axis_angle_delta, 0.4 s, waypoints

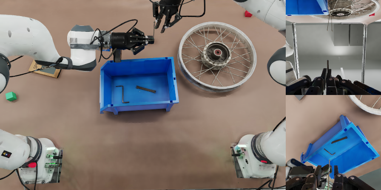R 479 -72 337, -39 32 -86, -63 -77 0, 26. L 447 -33 297, 1 -100 0, 100 1 0, 2. Camera -81 4 1065, 33 1 -94, -1 -100 -1

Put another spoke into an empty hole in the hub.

right position: -3.2 1.4 0.7; rotation: -0.82 -0.43 -0.38 0.1
left position: 0.2 0.1 -0.4; rotation: 0.93 -0.30 0.22 0.5; gripper: 0.0
